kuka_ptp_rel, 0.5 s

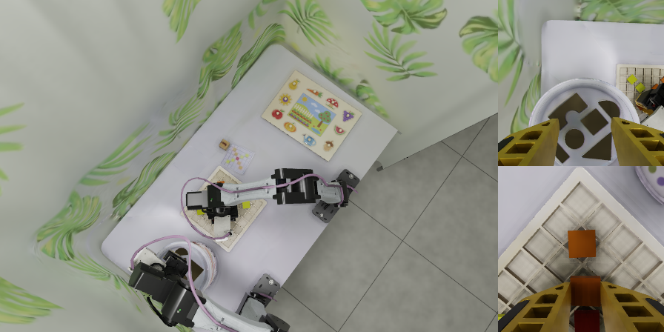R joints 42 123 89 -56 -21 -93, 257 80 34, -24 25 -94, 71 71 1, 25. L joints 11 78 93 -79 3 7, 286 279 293, 43 3 -90, 6 -100 0, 48. Camera 155 66 1352, 11 -14 -98, -78 -62 0

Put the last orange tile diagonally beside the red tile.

R: PTP_REL {A1 -0.34, A2 0.59, A3 -1.16, A4 0.41, A5 1.41, A6 0.87}
R: GRIP(20.0)
L: GRIP(48.2)
